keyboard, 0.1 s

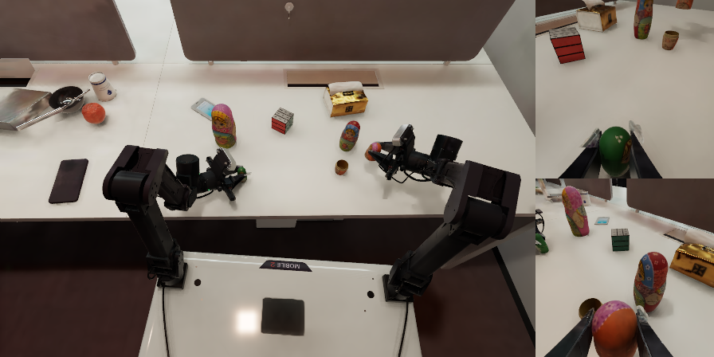R 334 742 546, -77 27 57, 60 2 80, 34. L -72 819 509, 82 32 48, 51 -1 -86, 26. Camera 866, 1 86 51, 100 -1 0

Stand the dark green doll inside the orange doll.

R> x14 L> d3 r15 w1 e1 x15
